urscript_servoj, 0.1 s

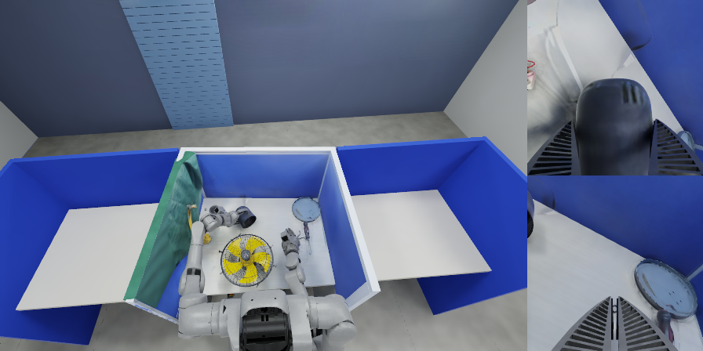R joints -94 0 -16 -123 -31 -45 4, 525 -161 85, 84 -4 -55, 21 -90 37, 5. L joints 48 19 7 -72 -104 49 45, 649 127 71, 49 -46 -74, 43 -61 66, 102. Camera -115 -13 1421, 63 -1 -77, -5 -100 -3
servoj([-1.6475, 0.0026, -0.2763, -2.1510, -0.5481, -0.7928, 0.0735]) # right
rq_move(244) # right
servoj([0.8395, 0.3330, 0.1259, -1.2506, -1.8138, 0.8636, 0.7789]) # left
rq_move(38) # left

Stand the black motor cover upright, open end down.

servoj([-1.4789, 0.0591, -0.1609, -2.0251, -0.4667, -0.8281, 0.1300]) # right
rq_move(255) # right
servoj([0.8388, 0.3329, 0.1259, -1.2495, -1.8157, 0.8636, 0.7807]) # left
rq_move(55) # left
